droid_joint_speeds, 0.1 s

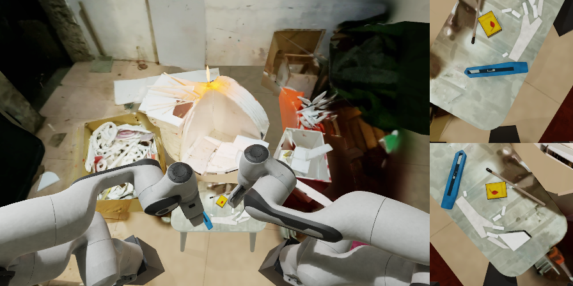R joints -2 -38 -3 -158 -2 119 46, 217 -135 303, -2 -2 -100, 75 -66 0, 78. L joints -1 -35 0 -160 0 125 49, 170 88 283, 0 0 -100, -89 -45 0, 63. Camera -103 -10 1154, 53 0 -85, 1 -100 1

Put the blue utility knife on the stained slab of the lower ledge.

[-0.57, -0.09, -0.25, 0.24, -0.16, -0.29, 0.25, 0.00, -0.28, 0.92, 0.17, 0.18, 0.08, 0.78, 1.22, 0.26]
